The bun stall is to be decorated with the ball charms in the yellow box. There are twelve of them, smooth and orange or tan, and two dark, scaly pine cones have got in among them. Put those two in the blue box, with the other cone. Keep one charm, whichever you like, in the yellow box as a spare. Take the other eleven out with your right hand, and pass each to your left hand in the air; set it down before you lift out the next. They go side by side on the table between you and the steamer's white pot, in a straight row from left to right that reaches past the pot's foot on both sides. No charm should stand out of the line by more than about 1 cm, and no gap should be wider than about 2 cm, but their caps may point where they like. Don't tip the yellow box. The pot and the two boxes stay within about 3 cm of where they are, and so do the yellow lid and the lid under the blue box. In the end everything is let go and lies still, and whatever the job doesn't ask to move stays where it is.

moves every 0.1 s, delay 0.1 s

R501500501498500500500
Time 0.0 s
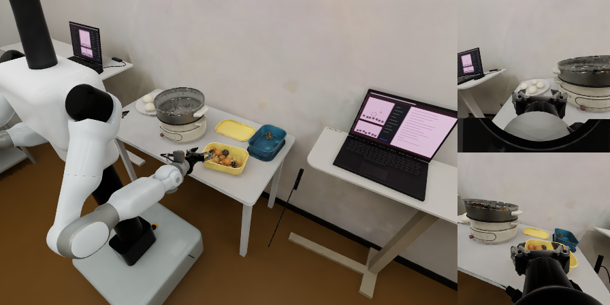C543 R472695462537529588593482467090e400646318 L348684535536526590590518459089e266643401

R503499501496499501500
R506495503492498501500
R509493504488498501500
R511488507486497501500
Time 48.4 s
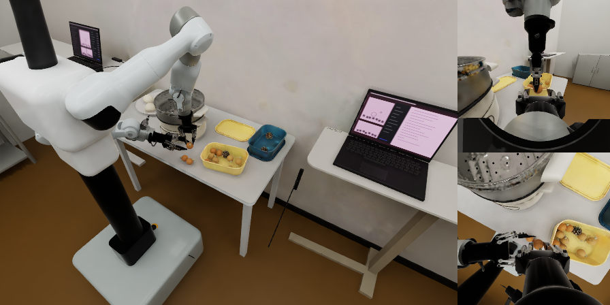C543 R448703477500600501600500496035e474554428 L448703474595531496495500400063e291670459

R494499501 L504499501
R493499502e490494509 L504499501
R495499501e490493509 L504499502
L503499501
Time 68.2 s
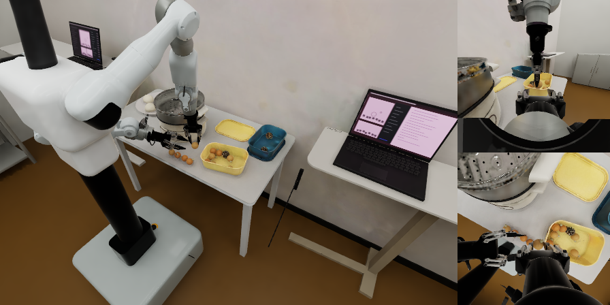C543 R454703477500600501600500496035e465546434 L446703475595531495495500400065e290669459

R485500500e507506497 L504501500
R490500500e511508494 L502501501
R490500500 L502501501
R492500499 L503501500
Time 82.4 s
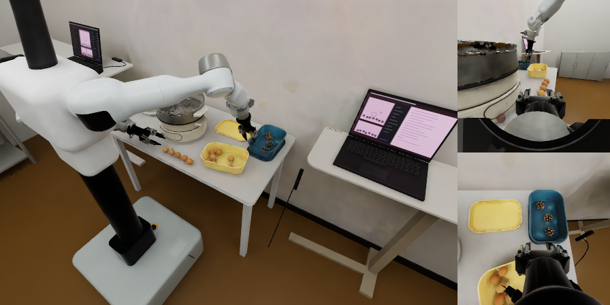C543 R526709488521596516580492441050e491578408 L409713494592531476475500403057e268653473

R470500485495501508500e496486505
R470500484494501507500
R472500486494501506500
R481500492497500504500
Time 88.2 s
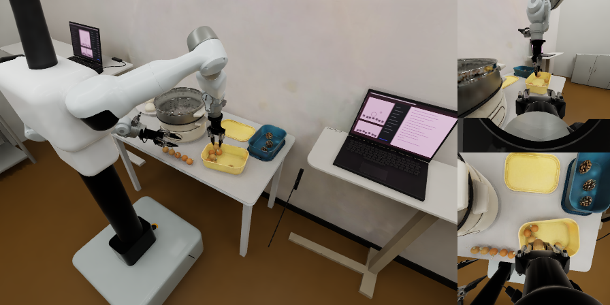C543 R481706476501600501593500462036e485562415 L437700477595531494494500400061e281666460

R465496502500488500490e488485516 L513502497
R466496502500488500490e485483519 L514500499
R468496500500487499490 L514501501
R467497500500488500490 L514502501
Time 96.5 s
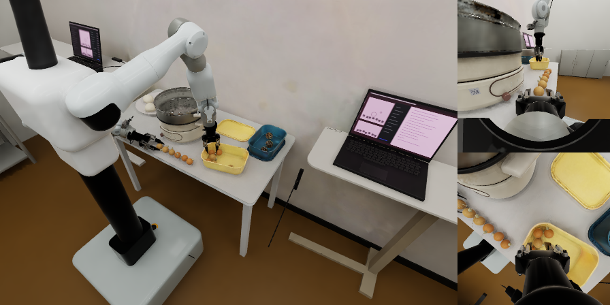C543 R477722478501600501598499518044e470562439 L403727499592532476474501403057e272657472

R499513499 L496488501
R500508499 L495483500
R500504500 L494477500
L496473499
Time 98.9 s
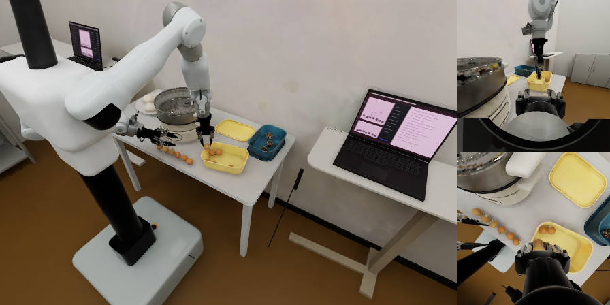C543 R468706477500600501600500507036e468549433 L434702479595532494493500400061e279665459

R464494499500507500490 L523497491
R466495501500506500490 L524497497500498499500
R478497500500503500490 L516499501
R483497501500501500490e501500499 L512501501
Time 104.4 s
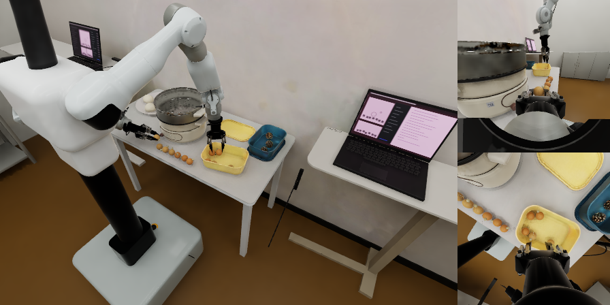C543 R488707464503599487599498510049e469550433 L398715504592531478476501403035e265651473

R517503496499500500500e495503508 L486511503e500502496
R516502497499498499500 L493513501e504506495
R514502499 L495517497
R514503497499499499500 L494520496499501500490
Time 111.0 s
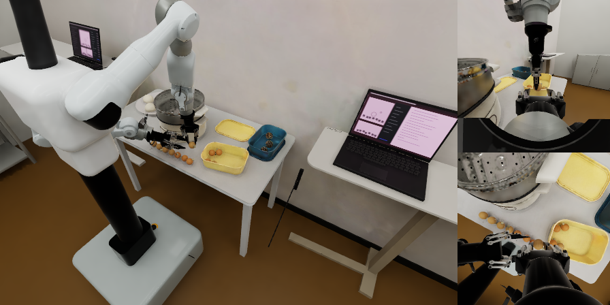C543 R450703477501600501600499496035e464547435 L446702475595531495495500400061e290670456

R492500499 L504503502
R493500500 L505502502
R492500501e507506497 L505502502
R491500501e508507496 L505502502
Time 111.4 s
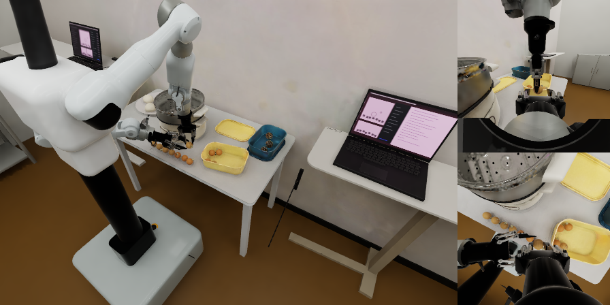C543 R448703477501600501600499496035e466548434 L448703475595531495495500400061e292671456

R490501499 L505503502
R493500499 L504502502
R497500500 L502501503
Re503503498 L501500503
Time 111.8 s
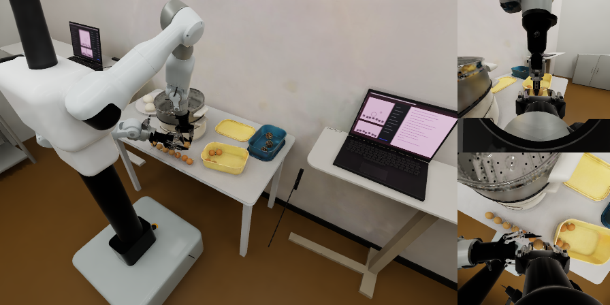C543 R445703477500600501600500495035e468550434 L449703475595531495495500400061e293671456

Re503503498 L500500503
L500501502
L500501502
L500500502
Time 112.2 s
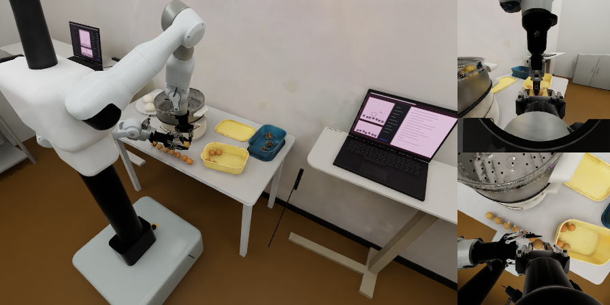C543 R445703477500600501600500496035e468550434 L449703475595531496495501400061e293671456

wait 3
L499502501500500500494
L499503502500500500494
L499503502500500500495
hold
L500500501500500500468
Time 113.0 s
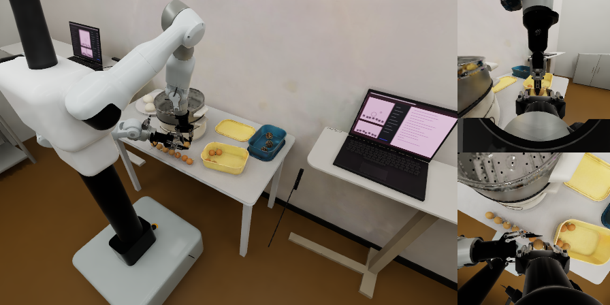C543 R445703477500600501600500496035e468550433 L449704476595531496495501400056e293671456

Re504503497 L500500501500500500468
Re504503497 L499500500500500500478
L499501501500499500489
L499501501500499500489
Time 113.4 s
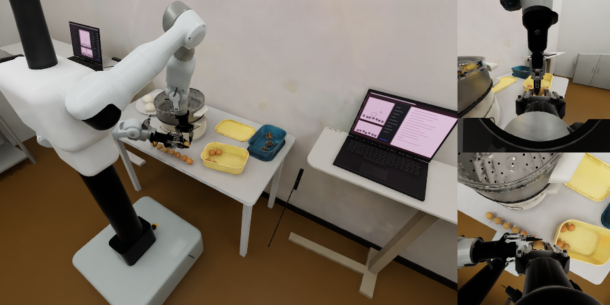C543 R445703478500600501600500496035e469551433 L449704476595531495495501400036e293671456

L500501501500500500489
R500500499500500500514 L500500501
R500500499500500500510 L499501500
R500499499500500500507 L499505500
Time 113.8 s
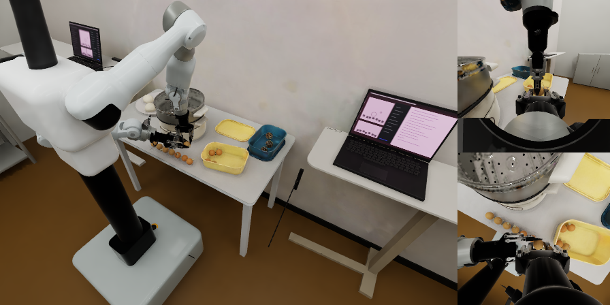C543 R445703477500600501600500496044e469551433 L449704477595531496496501400036e293671456

R500497500 L500509498
R500495500 L496515500
R501493501 L492518501
R503492502 L482517505499502501490
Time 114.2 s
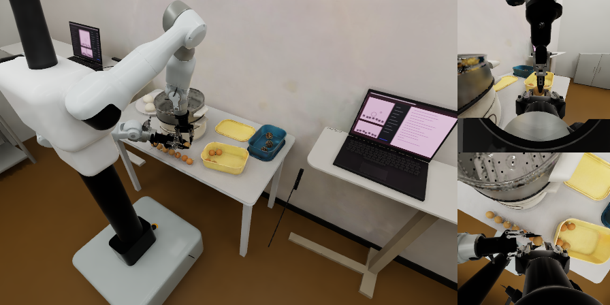C543 R445702476500600501600500496044e469550432 L448708478595530496496502400036e291670457

R505492502 L475514508499503501490
R507493501500499501500 L469510513499503501490
R510494499499498501500 L468507512499503501490
R515496499499498500500 L467505513499503501490
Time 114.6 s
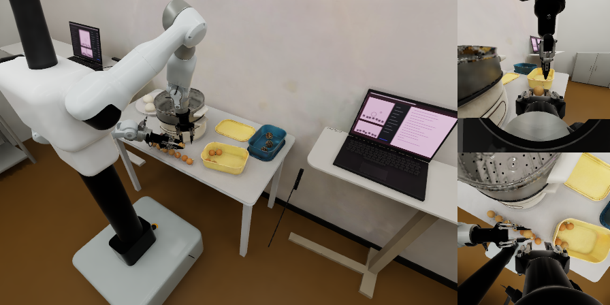C543 R447700476499600499600501498044e470549430 L437712484595531493492501400036e285667460

R516499499499498501500 L468503512499504500490
R518502498499497501500e496495501 L467504513500503500490
R520504498499497501500e493494504 L467506514499503501490
R523504497499496500500 L466506512499504501490
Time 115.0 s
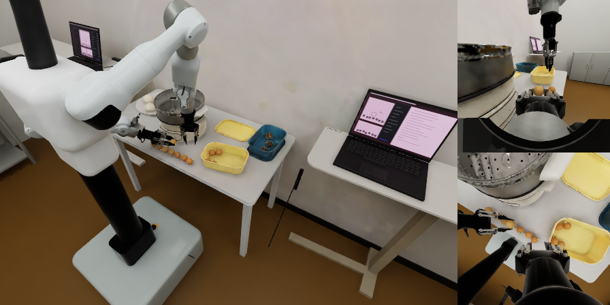C543 R453701474497600497600504502044e471549429 L424712490594531488488501401036e276662464

R522504498499497500500 L467505514499503501490
R520505497498497501500e495499506 L466507513499503501490
R519506496498497502500e491497510 L467506513499503501490
R523505497499496500505 L466507514499503501490
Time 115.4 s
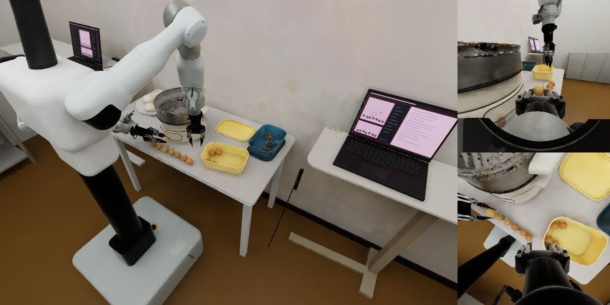C543 R460703472494600494600506507044e470549430 L411713498594531485483501401036e269656468

R522504497499496500505 L466506513499503501490
R519505496498497501500e495502508 L466507513499503501490
R520506496498497501500e492502511 L466506513499503501490
R522506496498496500500 L466507514499503501490
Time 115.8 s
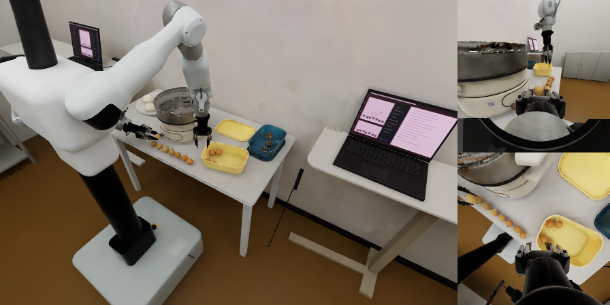C543 R468705470493599491599508512048e469550432 L398714504593531481479501402036e264651471

R520506496498497501500 L466507514499503501490
R519506496499497501500 L470510512499503501490
R519506496499497501500e495505509 L474513511
R512504498e491501511 L485509506
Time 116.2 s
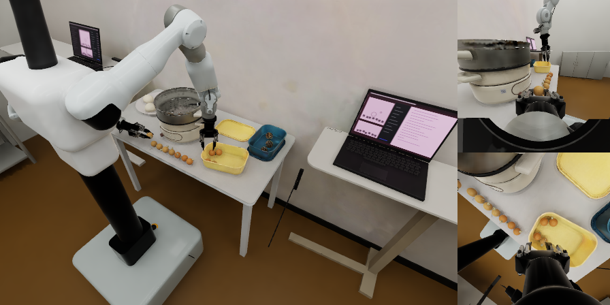C543 R474707468491599489598511516048e468552434 L386717509592531477476500403036e262648474

R511502499499498499500 L493511505
R507501500 L497513501
R508502499499498500500 L498515500
R506502499 L498512500500502500490
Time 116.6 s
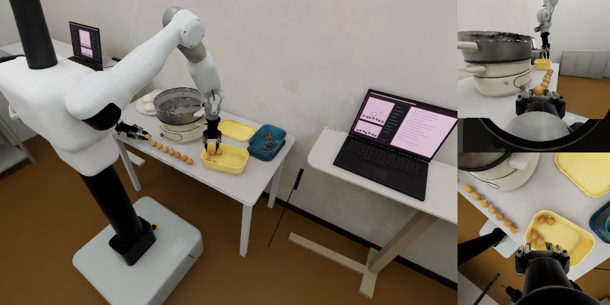C543 R478708468491599487598511519048e467552436 L384722511592531478476500403036e263649474

R506502500 L500509500
R504501500 L501508500
R504501500500499501500 L501507498
R504501500 L501507498
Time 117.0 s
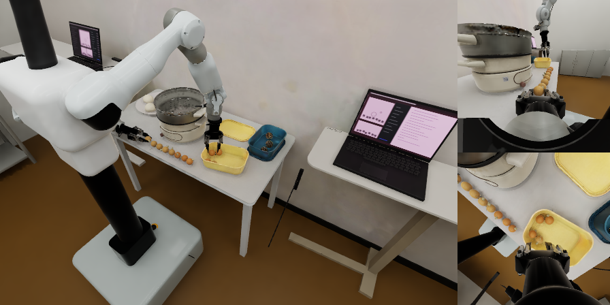C543 R479709467491599486597512520048e467553437 L383725512592531477475500403036e265651474

R505501501 L501507498
R504501501 L502506498
R503500501 L501504498
R501500500 L501501498
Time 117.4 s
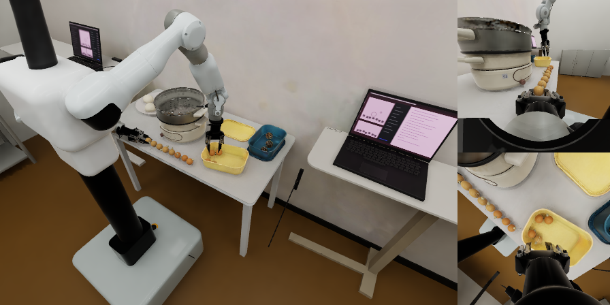C543 R480709467491599486597512520048e468554437 L383728512592531477476500403036e267652474

L501500498
L502499498
L502499498
L501500498
hold
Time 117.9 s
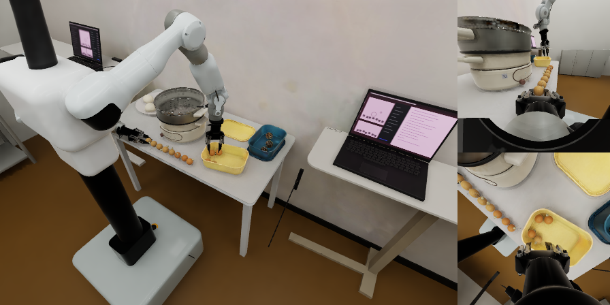C543 R480709467491599487597512520048e468554437 L384728511592531476475500403036e267652474

hold
hold
hold
R500513499499502499500 L500500500500500500514
R499525498499505499500 L500500500500500500509
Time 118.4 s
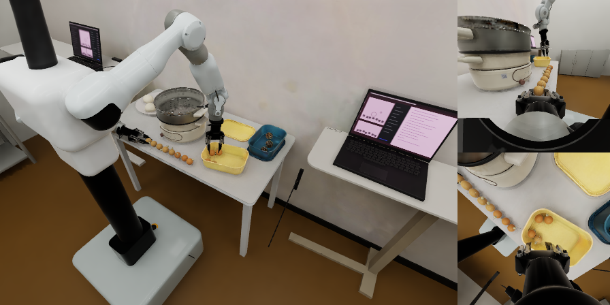C543 R481710467492599487598511519048e468556437 L384728511592531476475500403037e267652474

R495533495499504500500 L500500500500500500520
R494534494 L500500500500500500514
R495528495 L499496501500500500509
R495521496 L498492501
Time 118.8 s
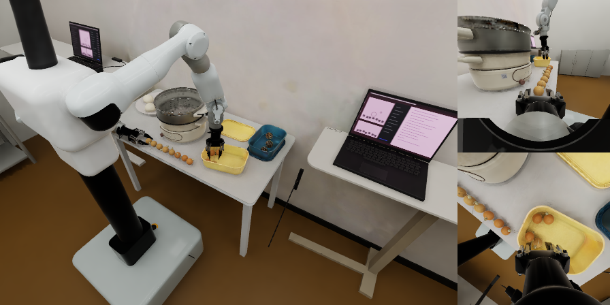C543 R480722465491599486598511515048e470563440 L384728511592531476474500403057e266651474

R497513498 L495482501
R498508498 L493476501
R499505499 L494474497
R499503500 L498473494
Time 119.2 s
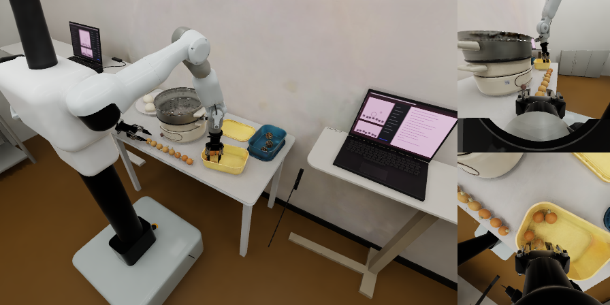C543 R480726465491599486598511515048e470567441 L382718512592531476475501403057e262647475

R499502500 L506479489499498500500
R499502501 L513485486
R499502501500500500495 L519491480499498500500
R499502500500500500495 L523494480500497500500
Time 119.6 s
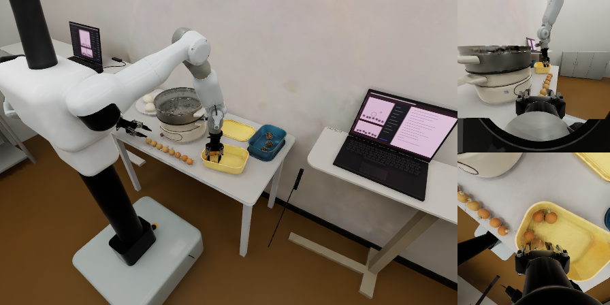C543 R479726465491599486598511515048e471567441 L388711509593532479478501403057e259645473

R499501500500500500476 L525495476499497500500
R499501500500500500479 L524495476
R499501500500500500486 L524495477499498500500
R500501500500499500489 L525495479499497500500e506512486
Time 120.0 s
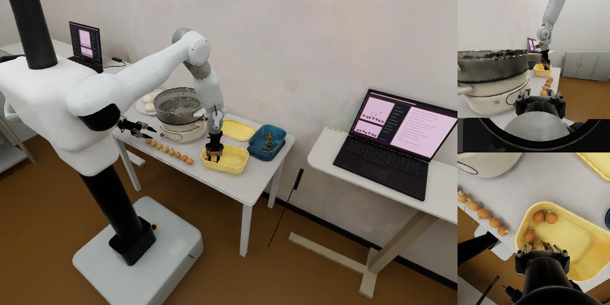C543 R479727465491599486598511515035e471567441 L398709502593532483481501402057e261648470

R500495501500499500489 L525494478499497500500
R501490501500500500489 L524495479
R503476504 L523495479499498500505
R505465505 L524495480499497500505
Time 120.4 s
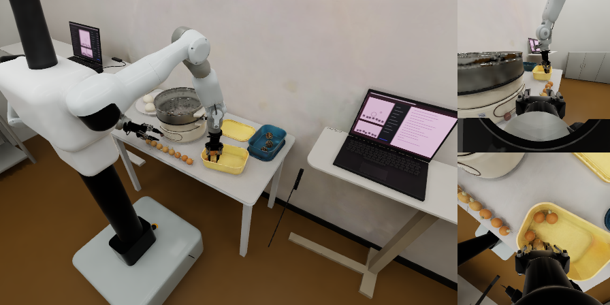C543 R479723465491599486598512515035e470565440 L409707495594532486485501401058e264653466

R505474505 L516495488
R502474506 L516495488500499499500
R498469505500501499490 L520496488500497500500
R500474507 L517494488
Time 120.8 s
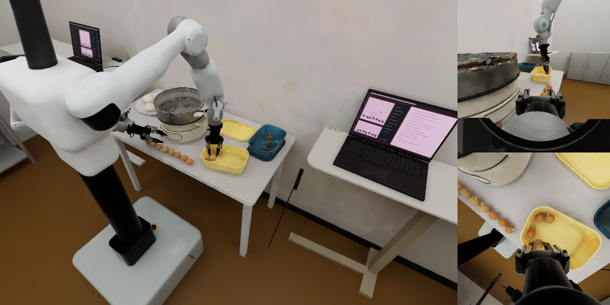C543 R479712467491599486598511514035e468557438 L416705489594532489488500401061e268656463

R492482508503502498490 L517493488
R482485508503504498490 L521494489501497500500
R472487511504505498490 L527491482500497499500
R469491512504506497490 L527492481499498499500
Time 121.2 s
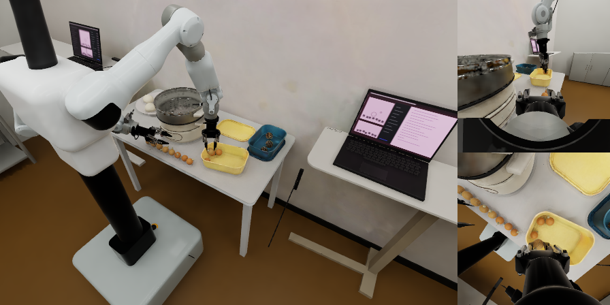C543 R474706470494599491599507509035e466550436 L425703484594532492491501400061e273661460

R466494510504506497490 L527492484500497500500
R467494510504505497490 L527493485
R466495509504505497490 L528495486500498499500
R469495509504504497490e500497497 L526498491
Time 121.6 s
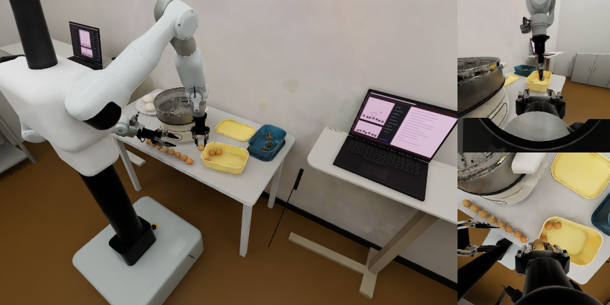C543 R461705475498600498600502499035e463546437 L436700478595531495494501400061e280666457

R479496504502502498490e508501493 L515502495
R481497503 L513504499
R483499502501502500490 L513506500
R483500502e508505496 L514504499
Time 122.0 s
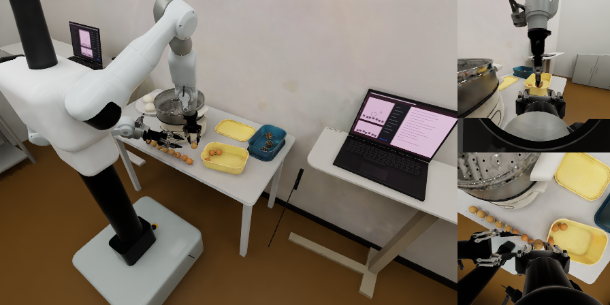C543 R453704477500600501600500495035e463546436 L443701476595531495495501400061e286669456

R486499501e512508493 L510505501
R489500500 L506503501
R492500500 L505503501e506503496
R493500499 L506503501
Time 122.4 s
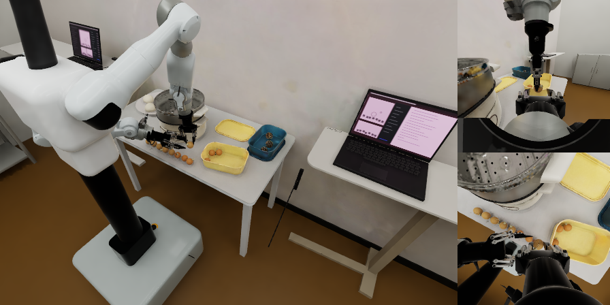C543 R449704477500600501600500495035e465548435 L446702475595531495495501400061e290670456

R492500500e508506495 L506503502
R491500500e510508494 L505504502
R490500499 L506504501
R493500499 L504503500
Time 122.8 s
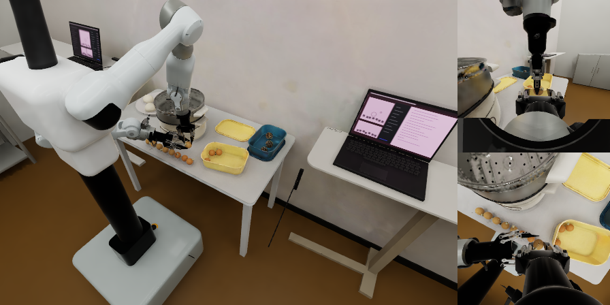C543 R446703477500600501600500496035e467549434 L449703476595531495495501400061e292671455

R497500499 L501501501
Re504503498
Re504502497
hold
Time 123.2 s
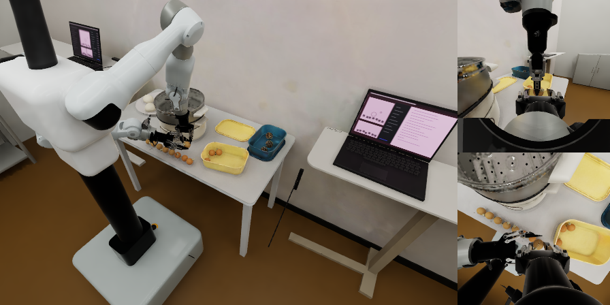C543 R445703477500600501600500496035e468550434 L449703476595531495495501400061e293671455

hold
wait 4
L500502500500499500494
L499503500500499500494
L499502498499500500463
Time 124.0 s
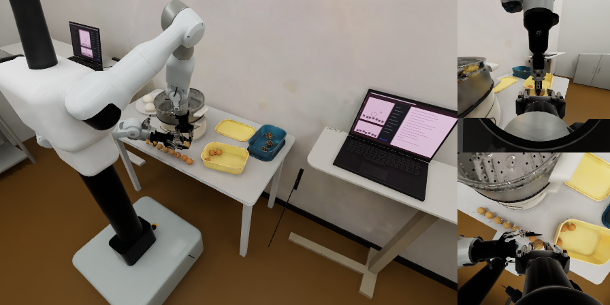C543 R445703477500600501600500496035e468550434 L449703476595531496496501400057e293671455

L499503498499500500466
L499503498499500500477
L499503500500500501489
L499503500500500501489
